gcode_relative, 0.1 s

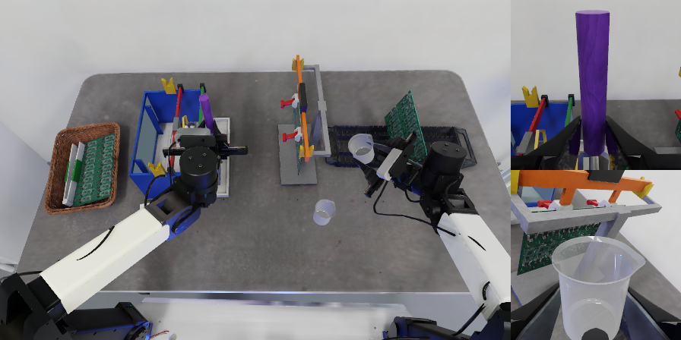R 399 -218 224, 70 62 -35, 71 -60 37, 48. L 405 133 304, 98 4 -19, 4 -100 0, 18. Camera -7 5 870, 47 4 -88, 4 -100 -2

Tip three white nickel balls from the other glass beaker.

T1 G91 G1 X-2.3 Y-5.0 Z-12.4 A2.1 B0.7 C-0.7 S3.2
T2 G91 G1 X0.0 Y0.0 Z0.0 A0.0 B0.0 C0.0 S0.3
